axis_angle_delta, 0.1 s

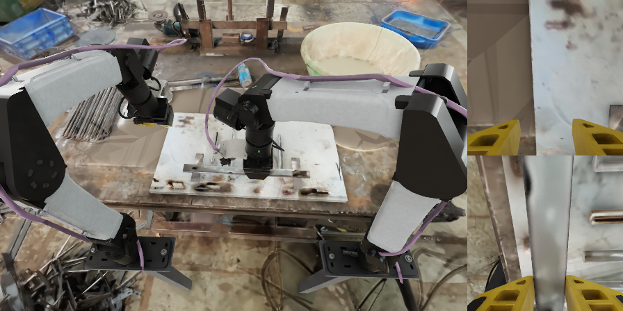R 190 -26 93, 0 -1 -100, 100 -5 0, 22. L 320 250 128, 25 0 -97, -4 -100 -1, 37. Camera -124 8 607, 57 4 -82, 3 -100 -3

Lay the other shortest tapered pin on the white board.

right position: 0.0 0.2 0.4; rotation: 0.61 -0.55 0.56 1.1; gripper: 0.0
left position: -0.1 0.0 0.3; rotation: -0.78 -0.63 0.05 0.5; gripper: 3.7
